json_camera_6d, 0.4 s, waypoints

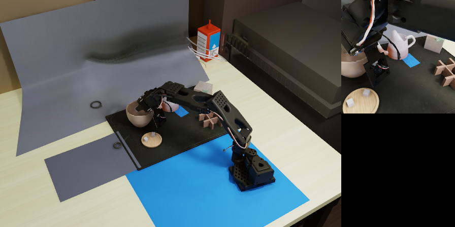R -103 -13 1059, -56 32 76, 54 -55 63, 8. Camera 758, 0 -75 -66
{"arm": {"position": [-0.103, -0.013, 1.059], "rotation": [-0.624, -0.770, -0.132, 0.544, -0.550, 0.634], "gripper": 0.008}}

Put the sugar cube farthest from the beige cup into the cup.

{"arm": {"position": [-0.109, -0.005, 1.066], "rotation": [-0.624, -0.770, -0.132, 0.544, -0.550, 0.634], "gripper": 0.000}}
